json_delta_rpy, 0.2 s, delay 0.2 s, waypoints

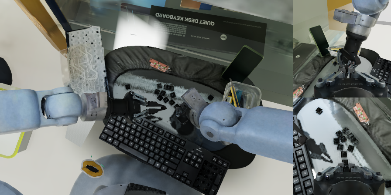R 366 -51 21, 20 29 -94, 82 -57 0, 13. L 330 5 145, 27 -84 -47, -95 -31 0, 9. Camera 179 16 1095, 18 4 -98, 24 -97 0

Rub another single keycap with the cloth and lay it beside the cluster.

{"right": {"position": {"x": 11.1, "y": -21.4, "z": 34.2}, "rotation": {"roll": 0.6, "pitch": -0.3, "yaw": -17.8}}, "left": {"position": {"x": 0.1, "y": 0.6, "z": -0.6}, "rotation": {"roll": 0.1, "pitch": 0.2, "yaw": -0.3}, "grip": 0.00}}
